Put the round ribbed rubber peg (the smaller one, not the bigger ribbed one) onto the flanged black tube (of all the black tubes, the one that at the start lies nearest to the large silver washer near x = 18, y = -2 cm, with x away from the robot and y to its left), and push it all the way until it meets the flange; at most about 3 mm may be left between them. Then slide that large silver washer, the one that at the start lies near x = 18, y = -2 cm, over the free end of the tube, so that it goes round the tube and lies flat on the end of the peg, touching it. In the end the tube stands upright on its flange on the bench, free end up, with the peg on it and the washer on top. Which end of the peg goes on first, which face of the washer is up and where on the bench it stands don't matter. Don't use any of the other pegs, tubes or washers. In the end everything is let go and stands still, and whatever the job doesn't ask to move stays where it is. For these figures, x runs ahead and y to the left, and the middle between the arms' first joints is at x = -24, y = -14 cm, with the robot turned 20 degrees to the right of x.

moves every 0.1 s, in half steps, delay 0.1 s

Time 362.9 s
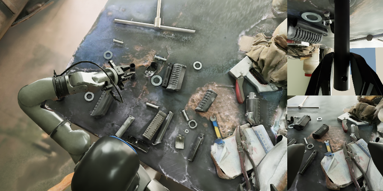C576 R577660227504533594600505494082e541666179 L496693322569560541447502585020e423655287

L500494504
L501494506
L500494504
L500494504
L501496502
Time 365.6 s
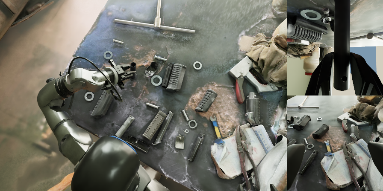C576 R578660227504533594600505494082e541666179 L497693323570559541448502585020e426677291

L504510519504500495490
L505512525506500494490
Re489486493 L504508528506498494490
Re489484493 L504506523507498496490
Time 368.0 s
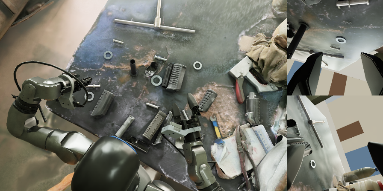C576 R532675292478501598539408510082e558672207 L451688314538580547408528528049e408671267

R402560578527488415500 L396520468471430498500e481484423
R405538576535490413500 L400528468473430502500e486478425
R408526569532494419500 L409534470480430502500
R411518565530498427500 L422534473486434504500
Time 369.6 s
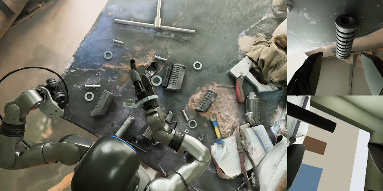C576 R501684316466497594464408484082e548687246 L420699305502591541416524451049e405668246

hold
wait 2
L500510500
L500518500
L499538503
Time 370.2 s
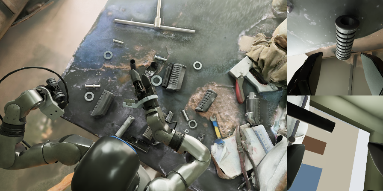C576 R501684316466496594464408483082e548687247 L420700305503591541416524451049e405668246

L498550504e501500490
L498554504e501498490
L496550505
L501540509
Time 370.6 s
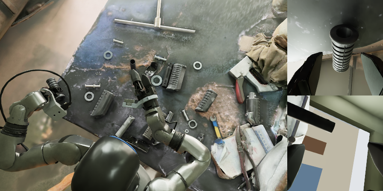C576 R501684316466496594464408483082e548687247 L420707305503591541416524451049e405669245

L500534507
L498524504
L497516502
L497508502502498499460
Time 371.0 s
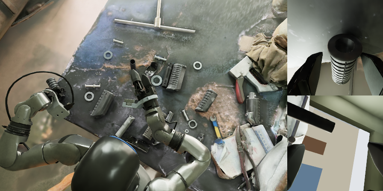C576 R501684316466496594464408483082e548687247 L421713306503591541416524452049e405671246

L499504503502498499460
L499502503502498499464
L499502503501498502468
L498502501501498502468
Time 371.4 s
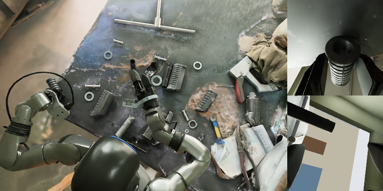C576 R501684317466496594464408483082e548687247 L421713306503591541416525451033e405672245

L498502501500498500468
hold
hold
L502490503
L504480507501496497490
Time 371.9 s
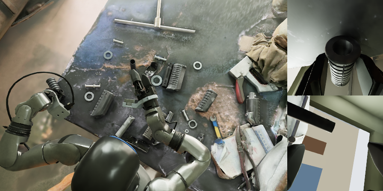C576 R501684317466496594464408483082e548687247 L421713306503591541416524451033e405671246

L514458513501484486490
L523440519501472474490
L534436522498456457490
L541440523497446446490e498472517
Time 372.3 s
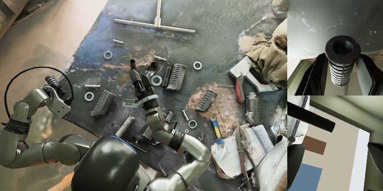C576 R501684317466496594464408483082e548687247 L423707308506591541424531443033e405669248

L548448523493438440490e498474517
L553450525491436436490
L560452528487436434490
L560456523483438434490
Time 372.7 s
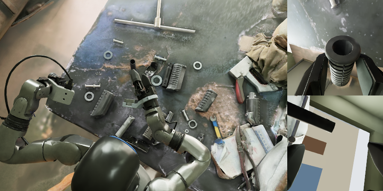C576 R501684317466496594464408483082e548687247 L431699312522588542463547420033e405666252

L561458522476440435490
L563460521475440436490
L570458524470446436490
L573460522467450436490
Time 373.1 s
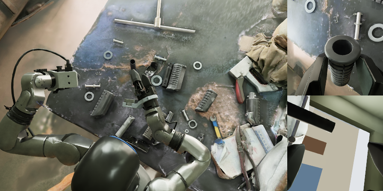C576 R501684317466496594464408483082e548687247 L442692316540582541511540409033e406665260

L584452525471470438490
L594452522476486438490
L609444525485506437490
L618438524491516436490
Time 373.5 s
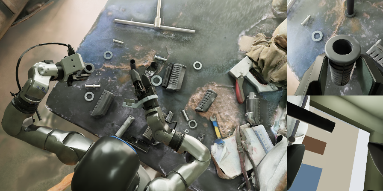C576 R501684317466496594464408483082e548687247 L458684321562569538536518408033e410664271

L625432525497522439490
L628428525501522442490
L623434526502516455490
L618438529502510464490
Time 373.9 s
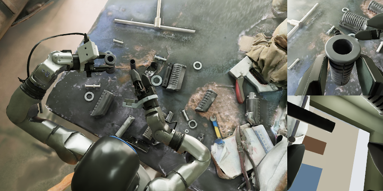C576 R501684317466496594464408483082e548687247 L481675324584547527528505404033e416658279

L590452524502504476490
L566462522503500482490
L532468516505498488490
L517472509504498491490
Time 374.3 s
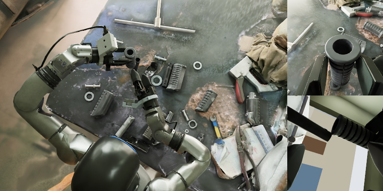C576 R501684317466496594464408483082e548687247 L496670328589539523524502403033e424649284

L503476505505498493490
L504478502505500493490
L504480502504500495490
L503480501504500495490
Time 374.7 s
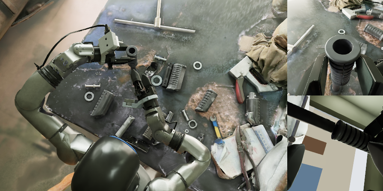C576 R501684317466496594464408483082e548687247 L497670329589538524525502403033e426648284

L503482501
L503488498
L502492499
L502494499
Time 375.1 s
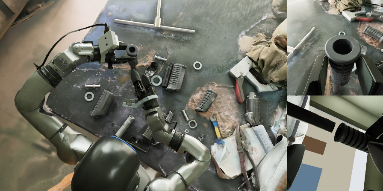C576 R501684317466496594464408483082e548687247 L497668329590536525525502403033e426648284

hold
hold
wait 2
R501500502501492497500 L498500501
R502498503502486492500 L498502501
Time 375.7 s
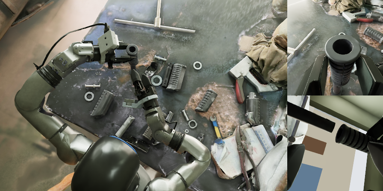C576 R501684317466496594464408483082e548686246 L497667329590536525525503403033e426648284

R506498506503470482500 L495504503
R507498508504458475500 L494506506
R509502508505446469500 L492508507
R508504509505440469500 L492510507
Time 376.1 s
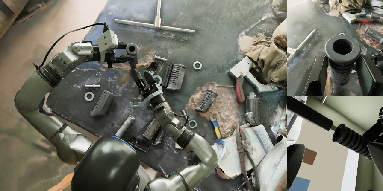C576 R502682318448497586457415471082e551680246 L497667329590535525526503403033e425648284

R511506512508442470500 L493510504
R516508512507446473500 L493512504
R515510510507460480500 L495512503
R518510508504474486500 L497510502
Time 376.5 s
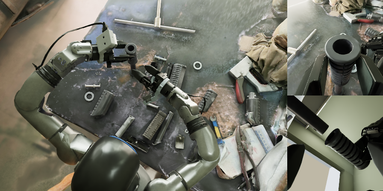C576 R502680321422503562457426449082e550671250 L496667330590535525526503403033e425648284

R516508504500488493500 L498510501
R510502501 L498510501
R508498502 L498510501
R504496502 L498506501
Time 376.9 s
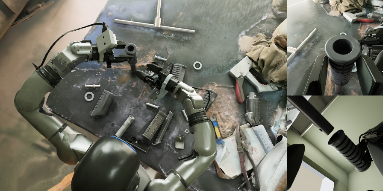C576 R503682322417507555458429444082e548669253 L496668330590535525526503403033e425648284

R505496504
R504496502
R504496502
R503496501
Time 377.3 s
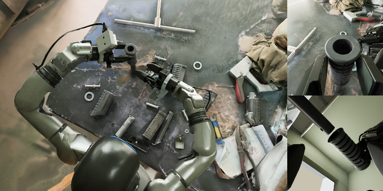C576 R503681322417507555457429444082e548669253 L496668330590536525526503403033e425649284

R503496501
hold
hold
hold
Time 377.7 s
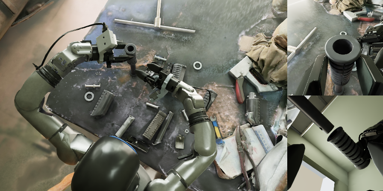C576 R503681322417506555458428444082e548669253 L496668330590536525526503403033e425649284

hold
L501502497
L501504497502500499490
L501506495
L501504497503500498490
L501504497
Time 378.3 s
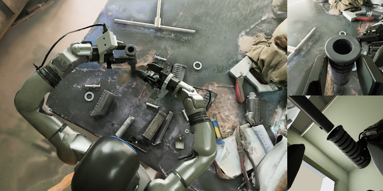C576 R504681322417506555458428444082e548669253 L496669329590535525525503403033e425649284

hold
L500502500
L498504501
L498506501
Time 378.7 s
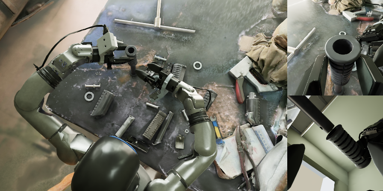C576 R504681322417506555458428444082e548669253 L496669329590535525525504403033e425649284

L500506500
L500508500
L500510500
L499510498
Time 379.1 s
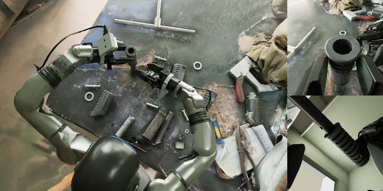C576 R504681322417506555458428444082e548669253 L496671329590535525525504403033e424649284

L499510498
L500506500
hold
hold
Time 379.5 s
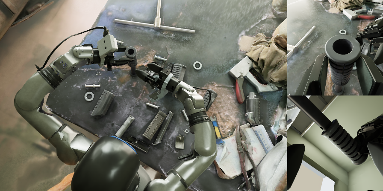C576 R504681322417506555458428444082e548669253 L496672329590535525525504403033e424650284

hold
hold
R502500499 L500504500
R502500499499500498500 L500508500
R504500495495500496500 L499518498
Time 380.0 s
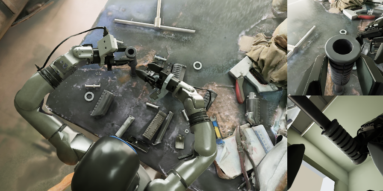C576 R504681322417506555457429445082e548669253 L496673329590535525525504403033e424650284

R504500495494500494500 L499524498
R507498492492500493500 L499536498
R506500490491498492500 L500542500
R509498488490500490500 L502552499
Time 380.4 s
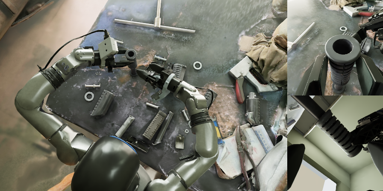C576 R505680322418511556454428447082e549667252 L496678329590535525526504403033e424651285

R511500487488500486500 L503558498
R513498486485500486500 L502562499
R512498484482498485500 L502560499
R513498483482498485500 L500550500
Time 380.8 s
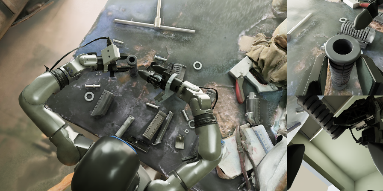C576 R507679319419521554449429451082e550662251 L496689328590536524525504403033e427652287

R514498485481500483500 L499544503
R515496487481502483500 L498532504
R515494487481502483500 L499522505e501520506
R516492488481502483500 L497510506e494518501
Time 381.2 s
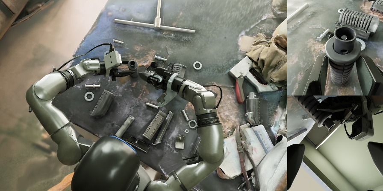C576 R508676317421535551442430457082e549657251 L496698328590536523524504403033e430654290

R516492488481502483500 L500502504
R515492489481502483500 L499504505502498503518
R512492489481502483500 L498504504499498503518
R511492491482502485500 L493504504499498503515
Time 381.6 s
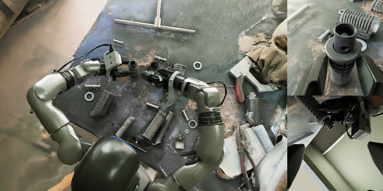C576 R510673315425547547435433464082e546651251 L496699328591535524524505403041e429656290

R511492491482504485500 L491498501
R512496493485504486500 L475492496
R513496495486504487500 L458486492
R513500495487504489500 L444478486
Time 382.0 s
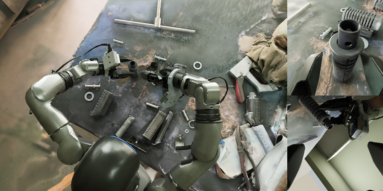C576 R510670314430556543430436469082e542646253 L494698329590535526525505403049e427656288

R512500497490504490500 L436478482
R513504499492504491500 L445482481
R512506500493504492500 L459488482
R512506500495504496500 L481492488
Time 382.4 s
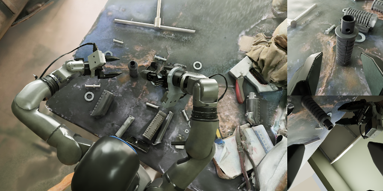C576 R511668313432561541427438472082e538644254 L483694327590535527527505404049e419656282

R510508501 L493496492
R507508500 L500498496
R508508502 L501498497
R507508500
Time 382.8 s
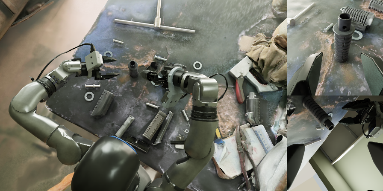C576 R511668313433562541426438473082e538644255 L482693326590535526526505403049e417656280

R505508501
R504506500
R503504501
hold
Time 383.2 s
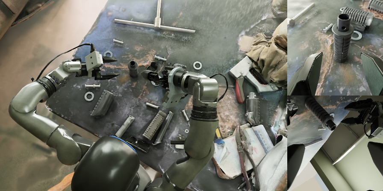C576 R512669313434563541426438474082e538644255 L482693326590535525525505403049e417656280

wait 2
L498500501e499500498
L495500503e499500498
L491502505502498503500e496502498
L484508509502498508500e495502496
L479512512503496512500e495504496
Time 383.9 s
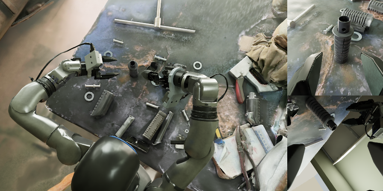C576 R512669313434563541425439474082e538644255 L481692326590535526525506403049e417656280

L473516513501496513500e495504496
L468520516502496515500e495506496
L464522518500494516500e495508496
L463524519498494517500e494512497
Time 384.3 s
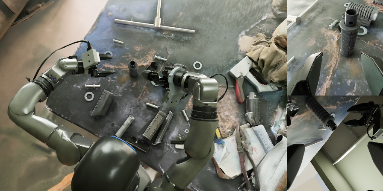C576 R512669313434563541425439474082e538644255 L477693329588539528526510404049e416657279

L458530520497492518500e494514497
L455538519493492520500e496516500
L453544518491490521500e496516500
L455542519490490522500e499518503
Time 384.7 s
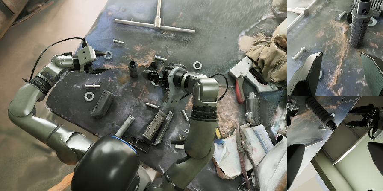C576 R512669313434563541425439474082e538644255 L472694333583545532529513405049e415660279

L457544518489490520500e501518506
L462544518489492520500e503518510
L463548517486492520500e506518510
L468548516484492521500e508518514
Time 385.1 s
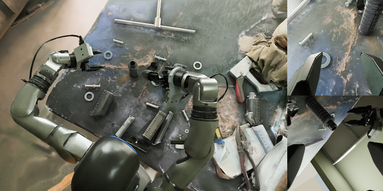C576 R512669313434563541425439474082e538644255 L466699336578553534532513406049e415663280

L471548514483492522500e510518517
L475548512483494522500e513516518
L478544510483494522500e515512519
L481540511483494522500e516508520
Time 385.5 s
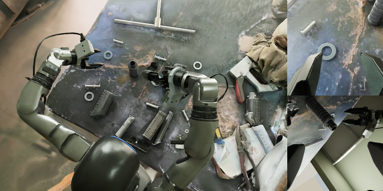C576 R512669313434563541425439474082e538644255 L464704339573561532534509406049e417667283

L485534511483496522500e519506521
L488530511484496521500e520504523
L487528510485496522500e521500520
L487522510488496523500e520498518
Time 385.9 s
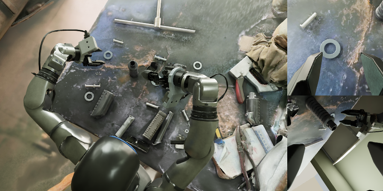C576 R512669313434563541425439474082e538644255 L464707342567569527534504406049e421668287

L488516511490496522500e520494518
L488510511490494519500e519492517
L488506511492494518500e518490515
L489504509494494517500e517492513
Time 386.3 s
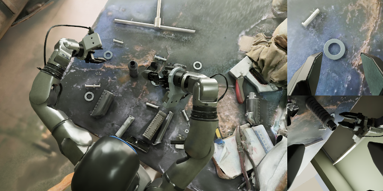C576 R512669313434563541425439474082e538644255 L464708344560576525534503406049e425668291

L489502509496494516500e515490510
L489500509497496515500e512490509
L491498508498496513500e511490507
L489500504497496511500e507494505
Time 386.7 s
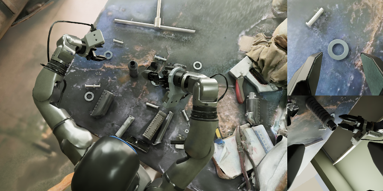C576 R512669313434563541425439474082e538644255 L464707346555580524536504407049e428666293

L490500503498496508500e504494502
L490500503e501496502
L492500502
L492500502
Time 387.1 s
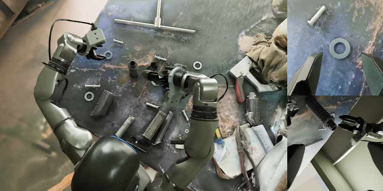C576 R512669313434563541425439474082e538644255 L464707346552582524537504407049e429666294

L494500501
L494500501
L496498500
L497498502
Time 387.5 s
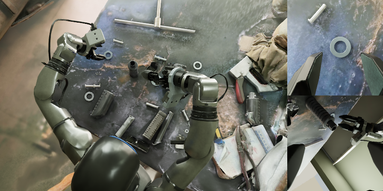C576 R512669313434563541425439474082e538644255 L463707346551583524537504407049e429666294

hold
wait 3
L503508501
L508516502
L515532503
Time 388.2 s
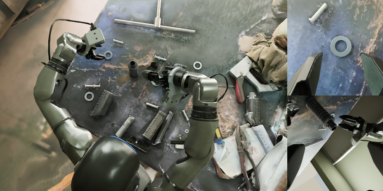C576 R512669313434563541425439474082e538644255 L463708346550583525537505407049e429666294

L521544504
L518542503
L513534502
L505526501
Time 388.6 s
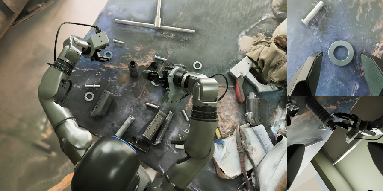C576 R512669313434563541425439474082e538644255 L466714347550583524537505407049e431669295

L504520500
L504514500
L503510498
L502508496499500498474
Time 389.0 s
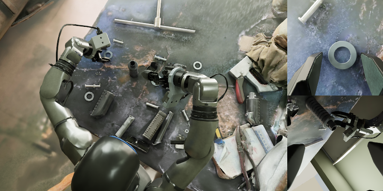C576 R512669313434563541425439474082e538644255 L466716347550583525537506407049e431670295

L501506497499500498474
L502504496497500499485
L501506497497500499488
L501506497497500499488
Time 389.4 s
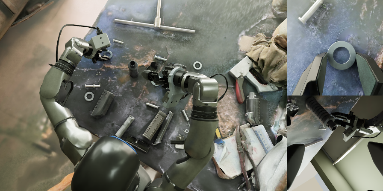C576 R512669313434563541425439474082e538644255 L466717348551582525537506407036e431670295

L501504497497500499488
L502504496
L501504497
L501500497
L501498497
L504470495498504501490
L504442495
L511404491503510501490
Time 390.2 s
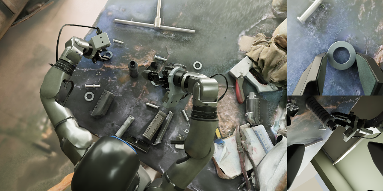C576 R512669313434563541425439474082e538644255 L467715347551583523537503407036e432669295

L514384488504512502490
L529382474502514503490
L537392465500514504490
L553412451500514504490
